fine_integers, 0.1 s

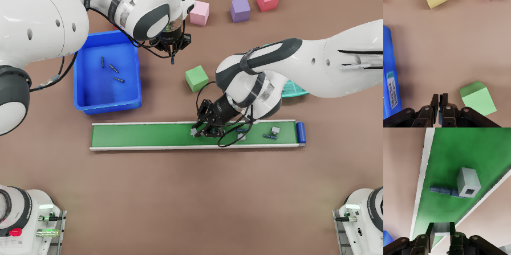R 255 -2 64, -26 65 -72, -94 -34 3, 23. L 500 80 144, 5 1 -100, 4 -100 -1, 7. Camera -86 0 1038, 34 2 -94, 0 -100 -2
25533,-187,6386,-21027,15039,8833,2289,50044,8037,14391,-31334,-644,-774,747

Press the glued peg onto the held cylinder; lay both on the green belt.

25189,-484,6310,-21012,14556,8738,0,50344,7644,13453,-31372,-661,-753,5
